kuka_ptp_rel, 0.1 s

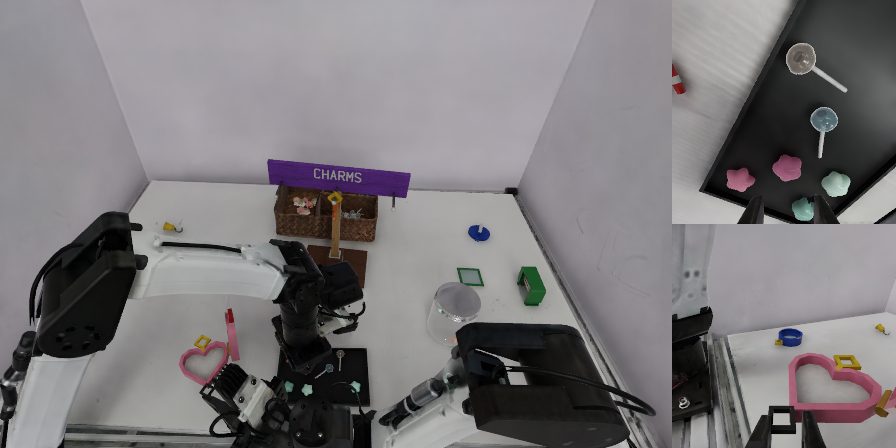R joints 89 126 60 63 24 -1, 78 155 141, 42 91 -4, 91 -42 4, 16. L joints -62 122 92 -60 0 -4, 187 42 43, 0 0 -100, -85 -52 0, 28. Camera -163 -11 691, 75 0 -67, 2 -100 2

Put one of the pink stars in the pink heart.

R: GRIP(3.6)
L: PTP_REL {A1 -0.01, A2 0.03, A3 -0.30, A4 0.30, A5 0.00, A6 -0.01}
L: GRIP(27.7)
